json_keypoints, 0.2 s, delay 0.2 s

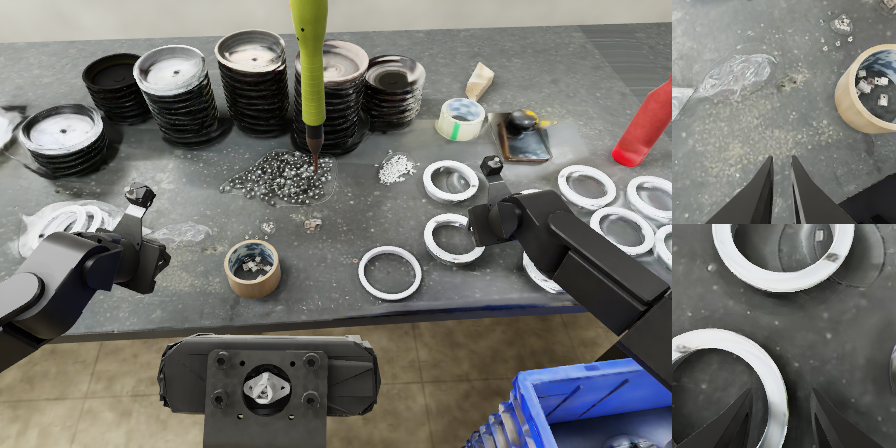R 536 -276 32, 51 14 -85, 27 -96 0, 39. L 409 247 94, 58 -20 -79, -33 -94 0, 12. Camera 22 -28 665, 63 1 -78, 3 -100 0
{"right": {"points": [474.2, -292.7, 133.1, 528.1, -247.6, 31.5, 543.7, -304.4, 31.7]}, "left": {"points": [340.2, 271.2, 188.7, 404.0, 232.1, 93.6, 414.6, 262.1, 93.6]}}

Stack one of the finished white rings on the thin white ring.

{"right": {"points": [472.9, -291.6, 129.5, 531.3, -264.1, 27.7, 537.2, -285.9, 27.7]}, "left": {"points": [340.2, 271.2, 188.7, 404.0, 231.8, 93.6, 414.8, 262.3, 93.7]}}
